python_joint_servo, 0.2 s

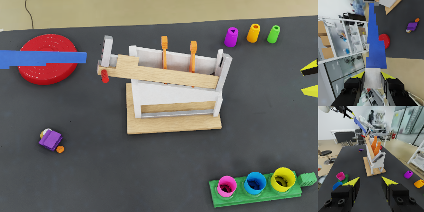R joints -32 -22 42 111 -15 50 -62, 595 -274 226, 19 77 -61, 97 -24 0, 46. L joints -21 9 20 112 82 61 68, 571 460 384, 85 12 -52, -53 23 -82, 36. Camera 182 68 842, 52 -3 -85, -7 -100 0
right.servo_j([-0.553, -0.380, 0.731, 1.944, -0.254, 0.869, -1.082])
right.gripper.move(0.046)
left.servo_j([-0.359, 0.153, 0.348, 1.953, 1.426, 1.060, 1.183])
left.gripper.move(0.036)

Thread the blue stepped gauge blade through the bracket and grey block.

left.servo_j([-0.362, 0.109, 0.316, 1.932, 1.503, 1.070, 1.096])
left.gripper.move(0.023)
